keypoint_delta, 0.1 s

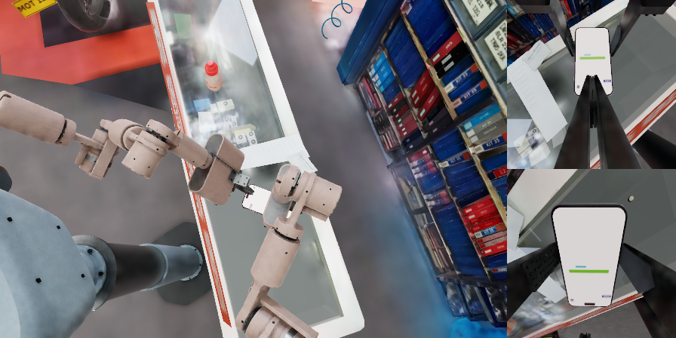R 67 914 133, 0 100 0, -36 0 -93, 75. L -15 864 168, 52 83 -21, -36 -1 -93, 0. Camera 993, 0 97 26, 100 0 0

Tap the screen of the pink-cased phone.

R501500499496499490504500512 L520507486503500500503499500
